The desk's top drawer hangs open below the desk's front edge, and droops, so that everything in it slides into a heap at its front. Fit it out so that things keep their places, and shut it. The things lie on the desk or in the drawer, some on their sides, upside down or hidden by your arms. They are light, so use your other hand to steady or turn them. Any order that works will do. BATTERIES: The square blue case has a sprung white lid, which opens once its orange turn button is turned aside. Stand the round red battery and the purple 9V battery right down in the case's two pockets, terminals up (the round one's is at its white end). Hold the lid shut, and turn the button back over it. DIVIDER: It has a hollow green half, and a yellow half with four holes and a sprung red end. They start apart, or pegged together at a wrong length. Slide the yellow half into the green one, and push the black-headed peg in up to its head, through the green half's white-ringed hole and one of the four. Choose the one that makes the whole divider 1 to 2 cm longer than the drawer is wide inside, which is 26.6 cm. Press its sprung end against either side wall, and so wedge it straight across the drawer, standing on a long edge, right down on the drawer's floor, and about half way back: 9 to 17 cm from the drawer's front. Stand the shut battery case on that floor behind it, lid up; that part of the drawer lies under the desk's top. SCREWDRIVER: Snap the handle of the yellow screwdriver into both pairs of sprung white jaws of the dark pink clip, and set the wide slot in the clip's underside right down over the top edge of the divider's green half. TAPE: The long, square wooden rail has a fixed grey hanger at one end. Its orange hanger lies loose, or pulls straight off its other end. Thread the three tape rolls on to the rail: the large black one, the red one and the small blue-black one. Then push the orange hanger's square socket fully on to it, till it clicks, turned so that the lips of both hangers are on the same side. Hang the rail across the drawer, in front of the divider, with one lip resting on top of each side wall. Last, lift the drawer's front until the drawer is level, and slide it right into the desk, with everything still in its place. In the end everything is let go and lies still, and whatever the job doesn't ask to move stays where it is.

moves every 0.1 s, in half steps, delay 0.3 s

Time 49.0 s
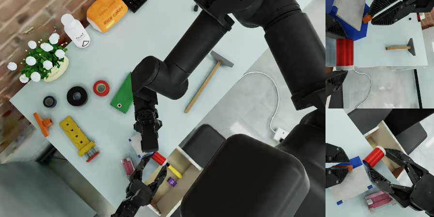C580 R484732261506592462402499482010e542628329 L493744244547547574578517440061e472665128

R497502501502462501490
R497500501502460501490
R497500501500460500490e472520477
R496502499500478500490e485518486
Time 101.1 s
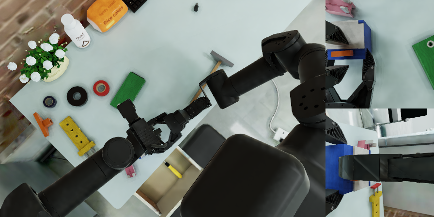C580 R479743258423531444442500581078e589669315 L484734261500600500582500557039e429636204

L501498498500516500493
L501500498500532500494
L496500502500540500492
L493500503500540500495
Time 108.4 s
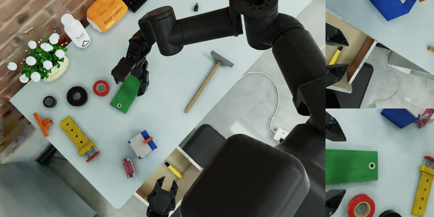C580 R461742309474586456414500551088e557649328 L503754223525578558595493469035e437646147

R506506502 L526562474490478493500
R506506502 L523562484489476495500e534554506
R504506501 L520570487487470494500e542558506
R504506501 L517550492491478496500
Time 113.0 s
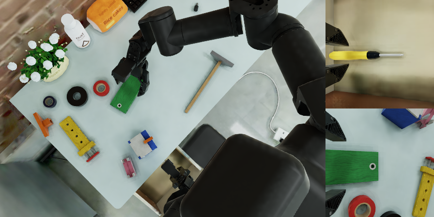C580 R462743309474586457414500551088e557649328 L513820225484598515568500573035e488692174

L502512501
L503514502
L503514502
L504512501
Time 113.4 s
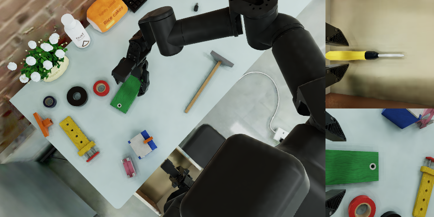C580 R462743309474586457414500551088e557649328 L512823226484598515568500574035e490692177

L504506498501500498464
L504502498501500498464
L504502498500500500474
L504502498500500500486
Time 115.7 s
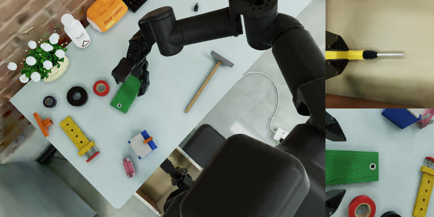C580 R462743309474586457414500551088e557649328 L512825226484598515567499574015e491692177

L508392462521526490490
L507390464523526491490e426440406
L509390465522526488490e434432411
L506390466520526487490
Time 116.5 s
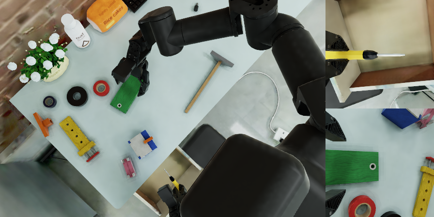C580 R462743309474586457414500551088e557649328 L514786212504592540584475548015e462672144

L468388501513520487490
L467386507514520485490e474392456
L455390514508518488490
L445396519502516494490
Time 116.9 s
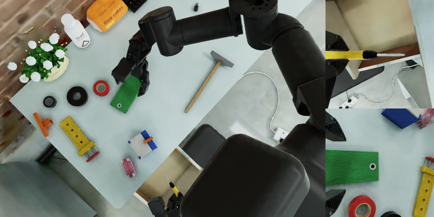C580 R462743309474586457414500551088e557649328 L512763209522586547587462530015e450652134

L433406537493512500490
L419418547482508505490
L418438559480506513490
L423460559479504517490
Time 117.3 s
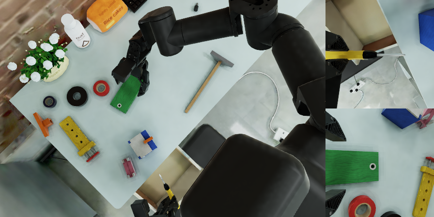C580 R462743309474586457414500551088e557649328 L504742209535582544586453519015e446634129

L445474547484502513490
L439484549481500514490
L437490545473498516490
L451492542485498512490
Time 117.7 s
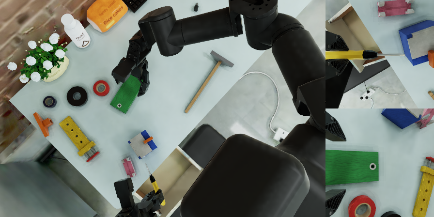C580 R462743309474586457414500551088e557649328 L491731217531591528589462524015e440634135

L453494539484498513490
L444496535473496516490e481546583
L461496537483498511490e488534562
L462496532485498509490
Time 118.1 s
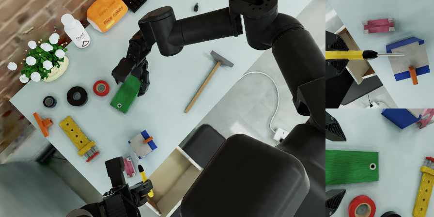C580 R462743309474586457414500551088e557649328 L481729223523597513592474530015e435641148

L458496527478498512490
L458496535481498511490
L470508523487498508490
L477520516491498506490e486482543
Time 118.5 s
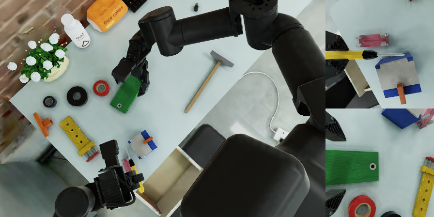C580 R462743309474586457414500551088e557649328 L473728229515599497593487535015e432647160

L485522509492498504490e485476538
L480516508494500506490
L486512507
L491512506496500502490
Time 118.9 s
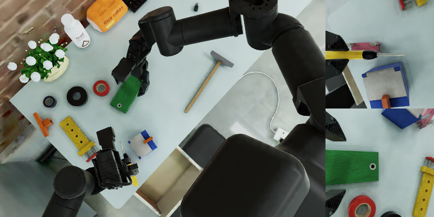C580 R462743309474586457414500551088e557649328 L469731233511599488593494537015e430648171

L491512506e491480525
L491512506495500504490e489476528
L482508505496500507490
L492504504
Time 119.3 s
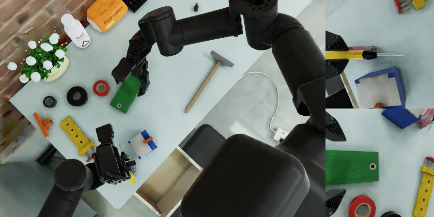C580 R462743309474586457414500551088e557649328 L467734234509598485593497537015e429646176

L494502501
hold
hold
hold
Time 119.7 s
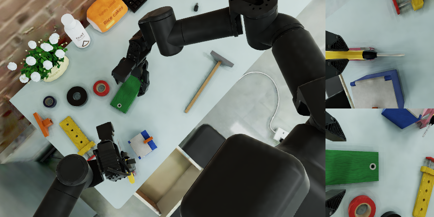C580 R462743309474586457414500551088e557649328 L466735234508598483593499537015e428644179

hold
L495504504502498501490
L496508507503498502490
L498510503
L502510501e496490507
L502512501e495486511
L497510501
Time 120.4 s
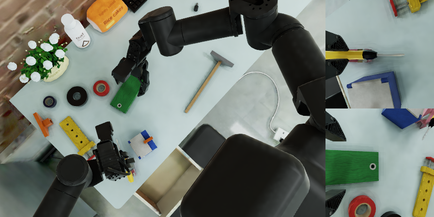C580 R462743309474586457414500551088e557649328 L464736235506599484593500538015e428644179

L497512501
L500516500
L503518499
L502518497
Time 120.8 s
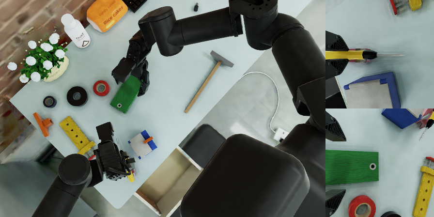C580 R462743309474586457414500551088e557649328 L464738235506599485593500538015e427643180

L502514497
L503514495e498496506
L504514498e499496509
L500510500
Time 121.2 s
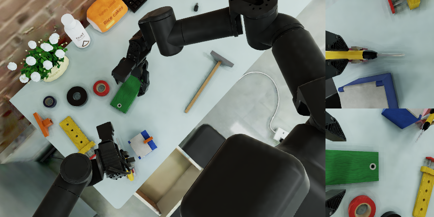C580 R462743309474586457414500551088e557649328 L464741236506599485593500538016e428644181

L500506500
hold
hold
hold
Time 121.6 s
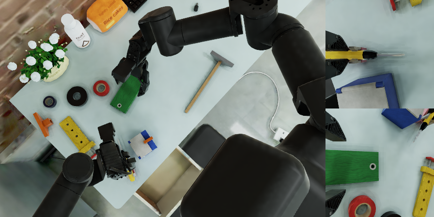C580 R462743309474586457414500551088e557649328 L465743235506599484593500538016e427643182

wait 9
L500502500500500500519
L500500500500500500519
L500468500500500500517
L499436502502500501507
L467450517508494505540
L441478528514488507540
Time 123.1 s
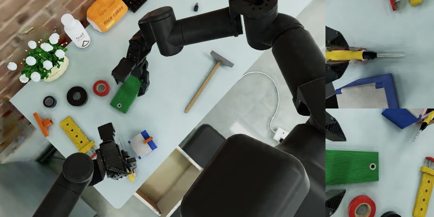C580 R462743309474586457414500551088e557649328 L465742235507598484593500538029e427643182

L443494525514486507540
L442504526513486509527
L439512527513486509516
L435518526513484509507
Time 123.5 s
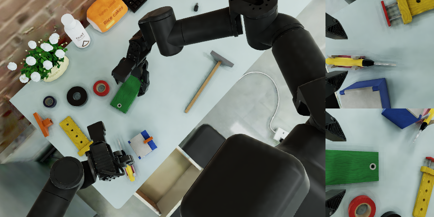C580 R462743309474586457414500551088e557649328 L458735238504599490591501542066e426639178

L456514516510488507500
L457514517511490505500
L446516524513488506500
L437518523513484509500
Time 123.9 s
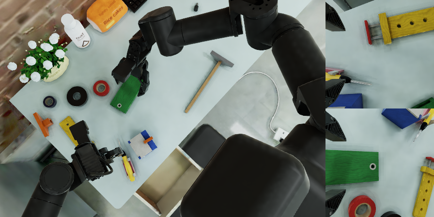C580 R462743309474586457414500551088e557649328 L445737244498600500586502551088e426638174

L456514516510488507500
L466512511508492503500
L467510514508492503500
L466510511507492504500
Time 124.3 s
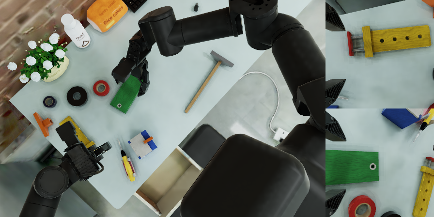C580 R462743309474586457414500551088e557649328 L435740248492599509582501558088e426638172

L476510511505494503500
L480508508505494503500
L486506507503496502500
L489504505504496501500
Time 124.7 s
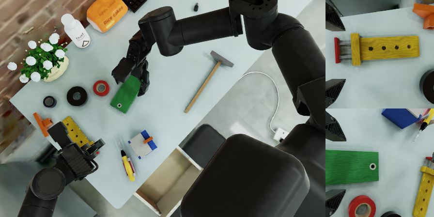C580 R462743309474586457414500551088e557649328 L428742251489598513579501562088e427639171

L487504506
L488506504502496501500
L487506506503496502500
L492504504
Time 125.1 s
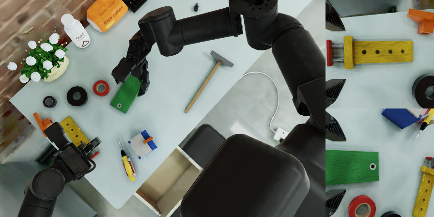C580 R462743309474586457414500551088e557649328 L425743253487598516577500564088e427640171

hold
hold
hold
hold
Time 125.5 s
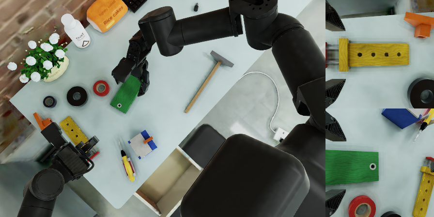C580 R462743309474586457414500551088e557649328 L423743254486597517576500566088e427640171

R502510501 L501512498
R502520501 L501520498
R503524499 L503524499
R503514499 L503516499
R503510499500498500500 L503512499
R500512500 L503512499
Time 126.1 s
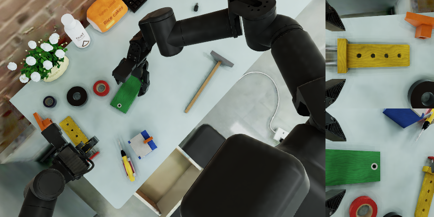C580 R462745309474586457414500551088e557650327 L422746254485597518575499566088e427641171

R503516499 L504516498
R503516499 L503518499
R502514501 L503516499
R500508500502500501460 L503510499498500499460
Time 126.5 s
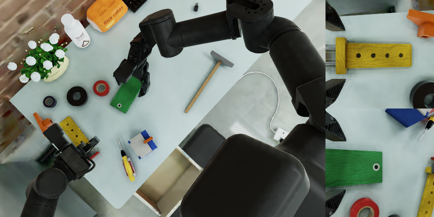C580 R462748309475586456414500550088e556651327 L422748253485597518575499566088e427642172

R500504500502500501460 L503504499498500499460
R501500498500500500460 L503502499500500500460
R502502501500500500460 L503500499500500500460
R502502501500500500460 L503500499500500500460
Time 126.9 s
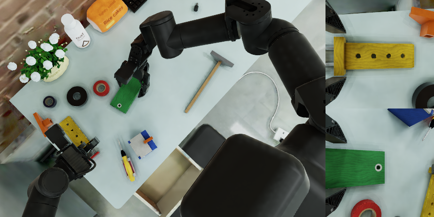C580 R462750309474586457414500550075e555652326 L422750253486597517575500566075e428643173

R502500501501500498460 L503500499500502500460
hold
hold
hold
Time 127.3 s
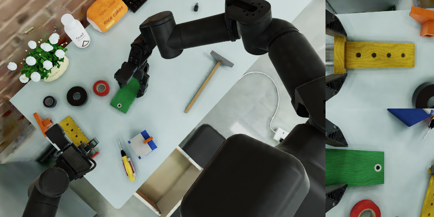C580 R462750309474586457414500550070e555652326 L422750253486597517575499566070e428643173

hold
L503478499500504500490
L503456499500506500490
L498458503502520501490
L499474504502532501490
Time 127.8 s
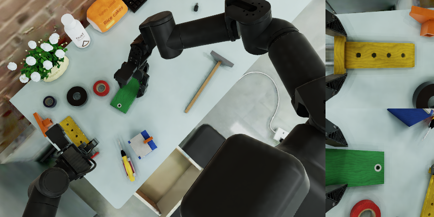C580 R462750309475587457414500550070e555652326 L423750253486597517576499565070e428642172

L502488501502536501490
L502492501502538501490
L503492499502538501490
L504490501502536501490
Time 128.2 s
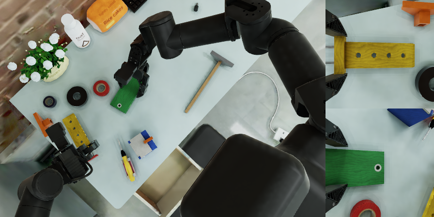C580 R462750309475587457414500550070e555652326 L424744253489597520586499551070e426639171

L504492501502536501490
L503492502502538501490
L503494502502538501490e500498500
L505496503502538501490e500500500
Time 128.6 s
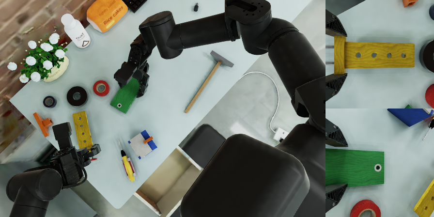C580 R462750309475587457414500550070e555652326 L425743252495597523597499525070e426636172

L509500504503538499490
L511502502502538501490
L507502507502536501490
L507502507502538501490
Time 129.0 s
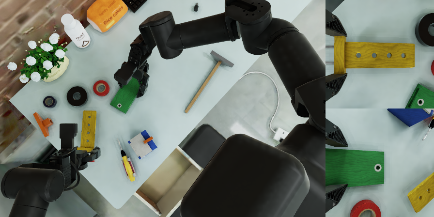C580 R462750309475587457414500550070e555652326 L426743252502597524600499497070e425634172

L507504507502538501490
L510504507502538501490
L511508512502528501490
L509512515500518500490
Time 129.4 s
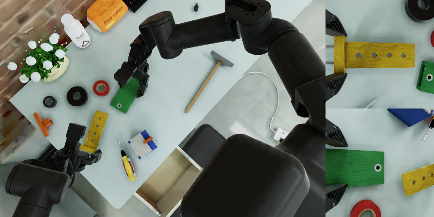C580 R462750309475587457414500550070e555652326 L428744253508597524595499469070e425633173

L507512514500512500490
L503506509502506501490
L503506509
L504508512
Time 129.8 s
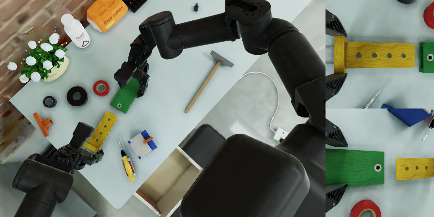C580 R462750309475587457414500550070e555652326 L430746255512597522588500452070e424632176

L506510513
L506508513
L505506511
L502502508
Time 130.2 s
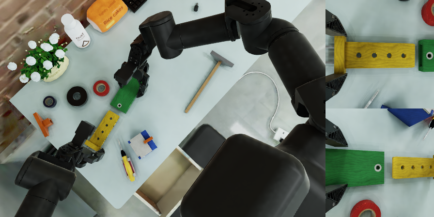C580 R462750309475587457414500550070e555652326 L431748256512597522587500451070e424633178

L501500506
L501500506
L501500506
L499500504
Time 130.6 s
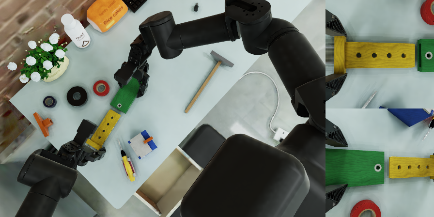C580 R462750309475587457414500550070e555652326 L432749257513597522587500451070e425634179

L499498504
L499498504
L501498503
L501498503
L499500504
L499500504
L499498504
L502498504
L502498504
L503500507500500500507
L503502509
L506502513
L506504513
L506502513
L506500513
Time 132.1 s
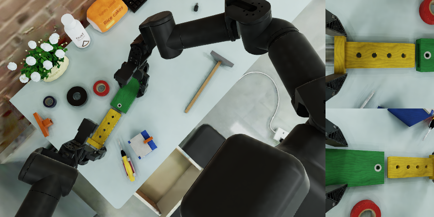C580 R462750309475587457414500550070e555652326 L432749258513597522587500451070e425634180

L507500514
L506500516
L506500516
L506498516
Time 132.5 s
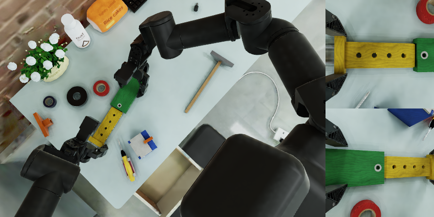C580 R462750309475587457414500550070e555652326 L434749260513597522587500451070e425635182

L505498511
L503498507
L501500506
L501500506
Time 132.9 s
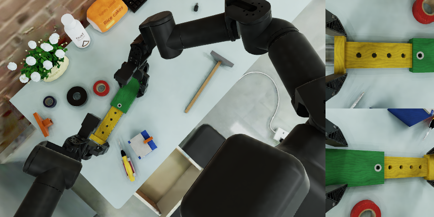C580 R462750309475587457414500550070e555652326 L435750262512597522587500451070e425635184

L502500504
L502498504
L501498506
L501498506
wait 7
L504500508
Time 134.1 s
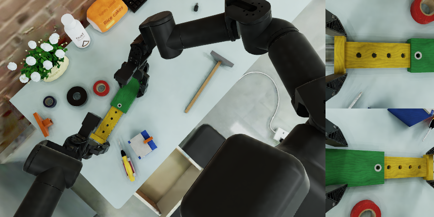C580 R462750309475587457414500550070e555652326 L435749263513597522587500451070e425635185

L510500518
L513502523
L513502523
L515502524
L516500527
L515498529
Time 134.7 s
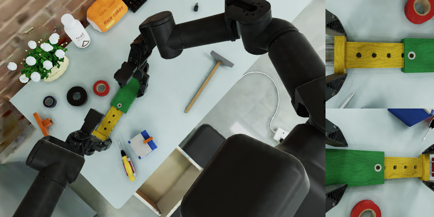C580 R462750309475587457414500550070e555652326 L437750266513597522587500451070e426636188

L512498525
L510498521
L507498514
L506498513503500499500
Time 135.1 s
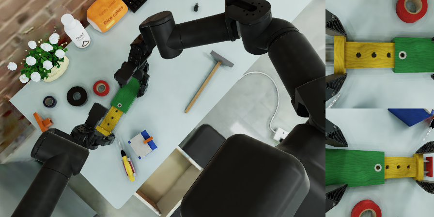C580 R462750310475587457414500550070e555652326 L440750271512597521587500451070e427637192

L507498514
L509498515
L509498515
L507498514
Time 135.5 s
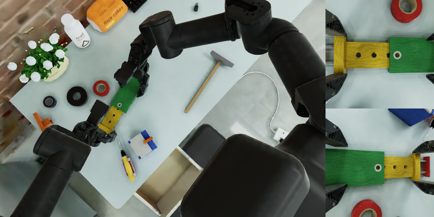C580 R462750310475587457414500550070e555652326 L441750273513597522587500451070e427638194

L505498511
L503498507
L502498504
L501498503
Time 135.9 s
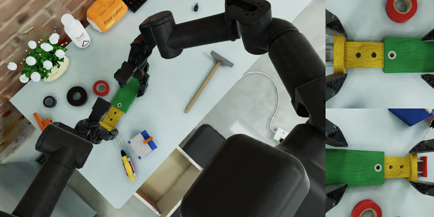C580 R462750310475587457414500550070e555652326 L442750275513597522587500451070e428639196

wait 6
L502498504
L503498507
L503498507
L503498507
L502498504
L502498504
hold
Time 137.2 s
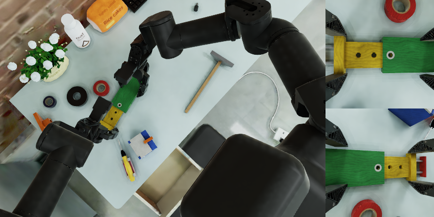C580 R462750310475587457414500551070e555652326 L442750276513597522587500451070e428639197

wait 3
R500500500499500502516 L501498503501500498514
R500500500499500502516 L501498503501500498511
R499502502500500500514 L498502496498500499509
R497498508502500501507 L496506488
R497496508 L496506488
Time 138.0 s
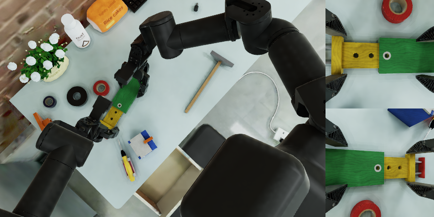C580 R463750309475587457413500550074e555652326 L443749277513596524587500451075e428639197

R498498511 L496506488
R498498511 L496506488
R498498511 L496506488
R498468511 L497476491
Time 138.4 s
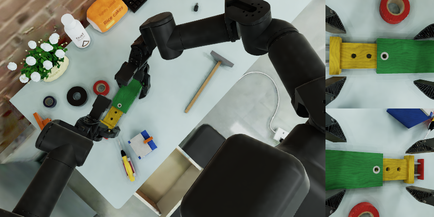C580 R463750308475586456413500550085e556652326 L443749278514596524587500451081e428639197

R500438512 L499444494
R514438538506502499460 L503432507504502493500
R528456559509502497460 L508438510510502485500
R533474562509504497460 L505452503508500484500
